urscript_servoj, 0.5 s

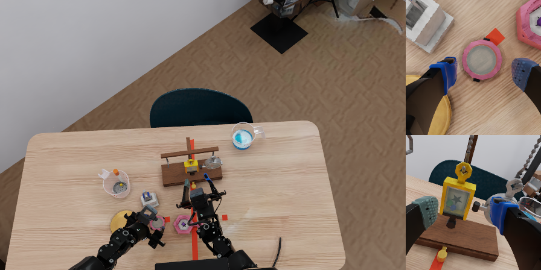R joints 13 7 -36 62 2 -28 26, 365 -16 156, 99 15 -4, 15 -95 26, 58. L joints -19 -47 60 80 -42 -5 15, 254 139 45, 45 -37 -82, -63 -78 0, 61. Camera -29 -26 1299, 44 -2 -90, -6 -100 -1
servoj([0.2197, 0.1170, -0.6254, 1.0883, 0.0397, -0.4946, 0.4506]) # right
rq_move(100) # right
servoj([-0.3284, -0.8245, 1.0492, 1.3986, -0.7376, -0.0841, 0.2561]) # left
rq_move(93) # left

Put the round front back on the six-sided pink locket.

servoj([0.2193, 0.1167, -0.6243, 1.0883, 0.0377, -0.4937, 0.4506]) # right
servoj([-0.3555, -0.6980, 1.0672, 1.2019, -0.7001, -0.1134, 0.1934]) # left
rq_move(101) # left
